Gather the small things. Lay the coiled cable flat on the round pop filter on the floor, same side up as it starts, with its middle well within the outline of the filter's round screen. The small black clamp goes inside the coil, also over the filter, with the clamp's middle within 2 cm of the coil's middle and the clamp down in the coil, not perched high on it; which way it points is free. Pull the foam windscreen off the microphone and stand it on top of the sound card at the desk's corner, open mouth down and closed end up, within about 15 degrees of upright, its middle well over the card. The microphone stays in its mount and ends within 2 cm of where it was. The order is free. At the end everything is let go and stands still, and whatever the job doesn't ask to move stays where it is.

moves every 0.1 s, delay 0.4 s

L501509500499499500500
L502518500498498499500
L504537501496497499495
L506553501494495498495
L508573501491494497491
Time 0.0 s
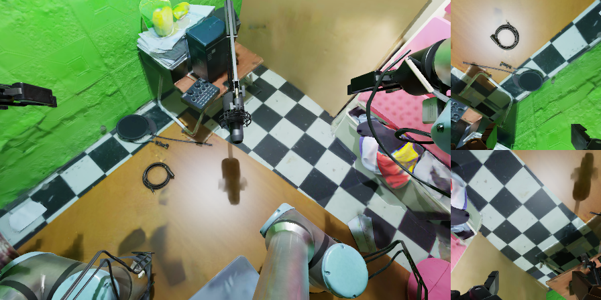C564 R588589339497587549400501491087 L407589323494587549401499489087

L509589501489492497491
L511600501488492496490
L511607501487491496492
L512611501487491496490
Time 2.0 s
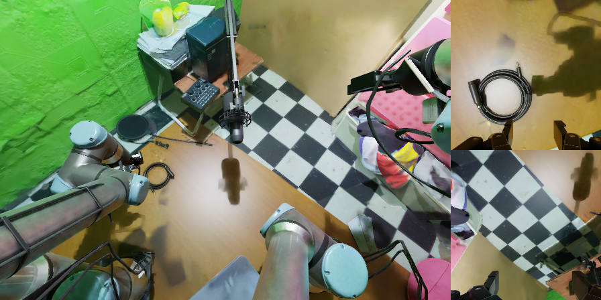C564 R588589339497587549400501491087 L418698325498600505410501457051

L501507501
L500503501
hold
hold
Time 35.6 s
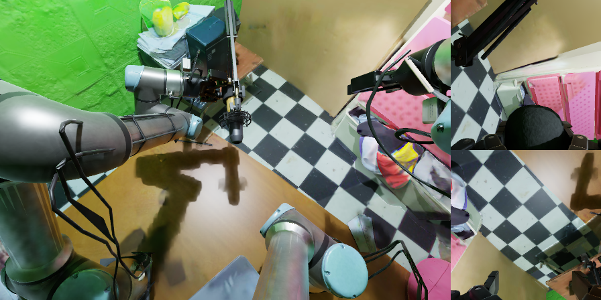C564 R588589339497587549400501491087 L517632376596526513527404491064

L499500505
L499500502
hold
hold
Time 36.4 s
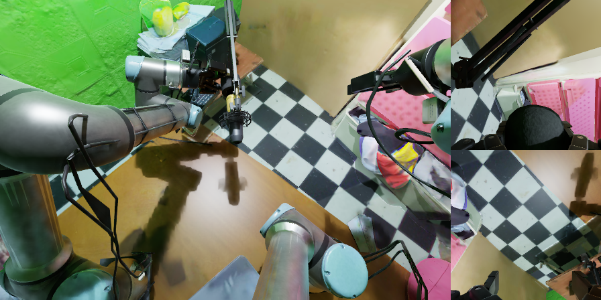C564 R588589339497587549400501491087 L516631383596526513527404491064

L488503506517497504490
L483504509525496506490
L476505513535494508490
L471507515542493510490
L467507518548492512490
L464507519551491512490
L462507520553491513490
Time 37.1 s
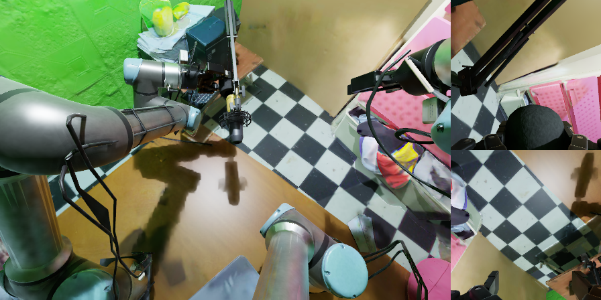C564 R588589339497587549400501491087 L513632384595527518530407480063

L462509520554491513490
L462510520554491514490
L462510519554490514490
L463511518552491513490
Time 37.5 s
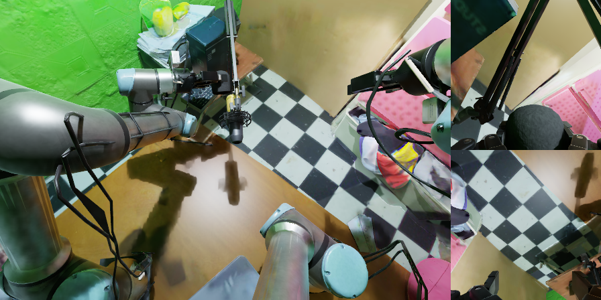C564 R588589339497587549400501491087 L506634388591525534540424450063

L465512517550491512490
L471518514541493510490
L476523512534494508490
L484527508523496505490
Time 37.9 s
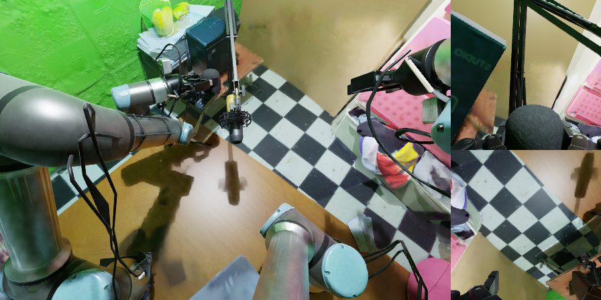C564 R588589339497587549400501491087 L497636393585516550552458426063

L490530505514497503490
L495529503507498502490
L497528502504499501490
L499520502
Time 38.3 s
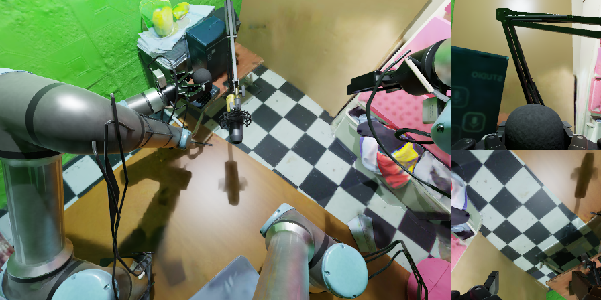C564 R588589339497587549400501491087 L490640396581504559559491420063

L499513501
L500507501
L500504501
hold
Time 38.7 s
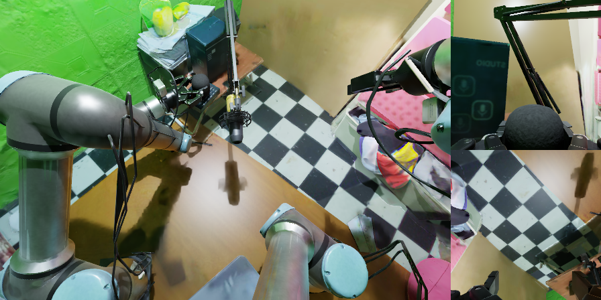C564 R588589339497587549400501491087 L488647397580500560560499420063

hold
hold
hold
hold
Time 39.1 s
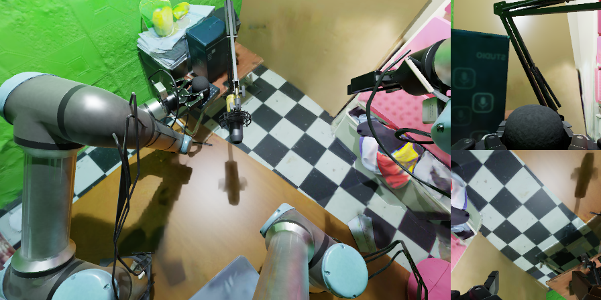C564 R588589339497587549400501491087 L488650397580500561561500420063

hold
L500499500499500500524
L500499500499500500524
L500499500499500500524
L500499499500500500524
L500498499500500500523
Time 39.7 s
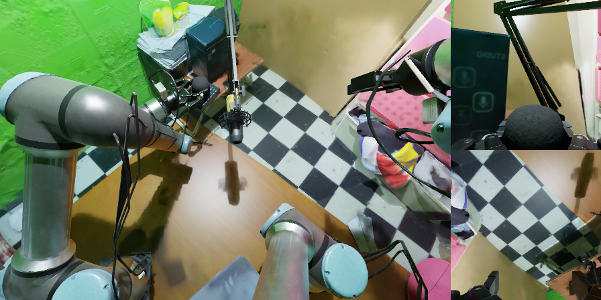C564 R588589339497587549400501491087 L488650398580500561561500420063

L500499499500500500507
hold
hold
hold
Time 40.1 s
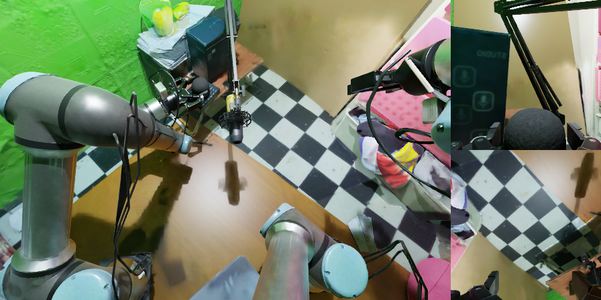C564 R588589339497587549400501491087 L488650398580500561561500420084

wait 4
L494499496
L488498491
L475495482
L464492474
L456490468
L452489464
L457491468
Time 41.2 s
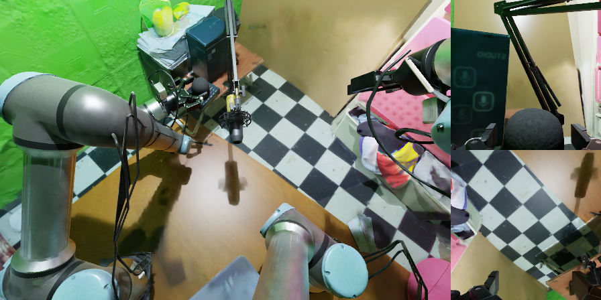C564 R588589339497587549400501491087 L487650397580500561561500420087

L464492473
L475495481
L484497488
L491498493
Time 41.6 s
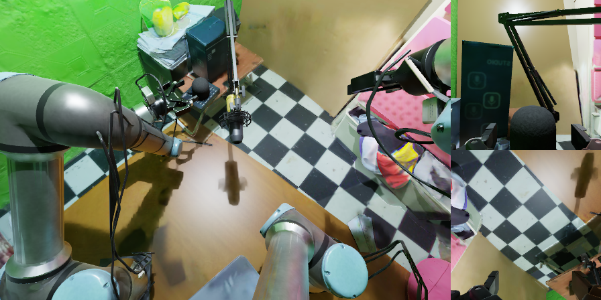C564 R588589339497587549400501491087 L477648390580500561561500420087

L495499497
L498499498
hold
hold
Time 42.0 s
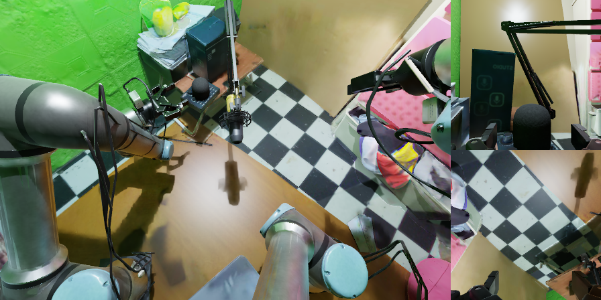C564 R588589339497587549400501491087 L471647384580500561561500420087

hold
hold
hold
hold
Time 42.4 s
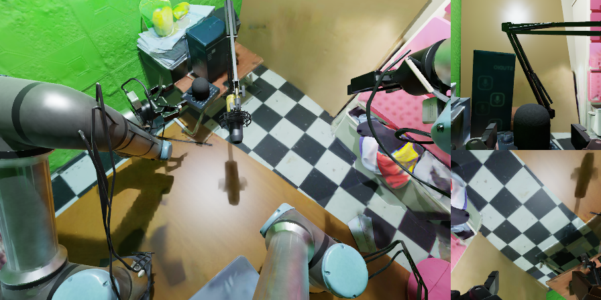C564 R588589339497587549400501491087 L470646384580500561561500420087

hold
hold
hold
hold
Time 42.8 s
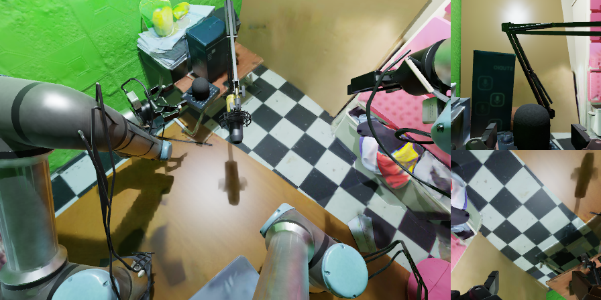C564 R588589339497587549400501491087 L470646384580500561561500420087

hold
hold
hold
hold
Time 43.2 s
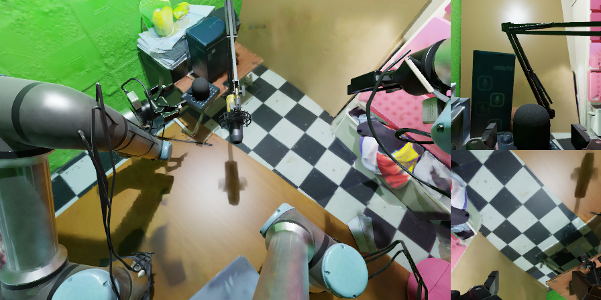C564 R588589339497587549400501491087 L470646384580500561561500420087

hold
hold
hold
hold
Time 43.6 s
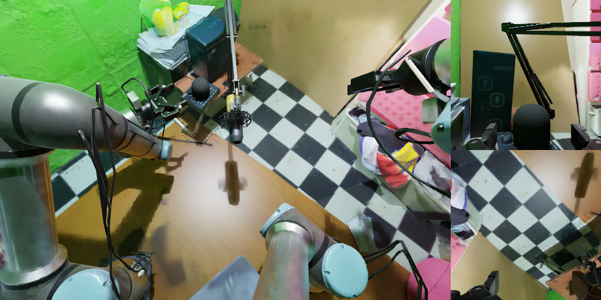C564 R588589339497587549400501491087 L470646384580500561561500420087

done
